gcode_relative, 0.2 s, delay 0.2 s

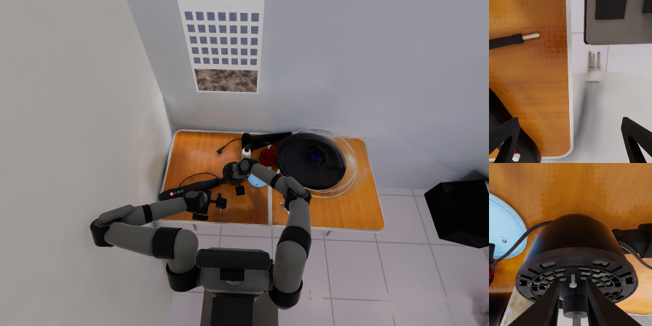R 516 43 108, 33 8 -94, -25 97 -1, 22. L 295 173 174, -3 -1 -100, -100 0 3, 89. Camera -117 -32 1300, 51 3 -86, 5 -100 0

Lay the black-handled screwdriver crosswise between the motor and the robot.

T1 G91 G1 X-20.0 Y0.8 Z15.7 A0.1 B0.4 C0.3 S23.7
